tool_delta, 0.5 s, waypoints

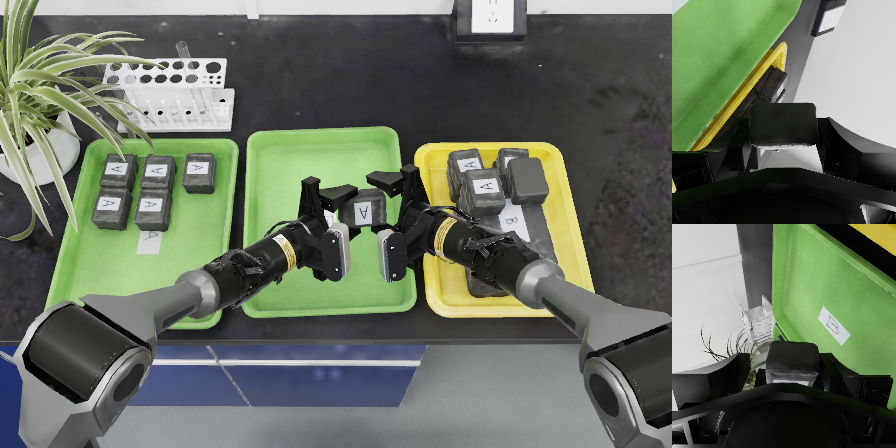R 60 746 439, -65 44 62, 10 86 -50, 72. L 16 754 430, 70 33 64, -8 -85 52, 53. Camera 896, -1 88 48, 100 1 0

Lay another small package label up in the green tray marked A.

R554473429520526556501 L615530451483540447459
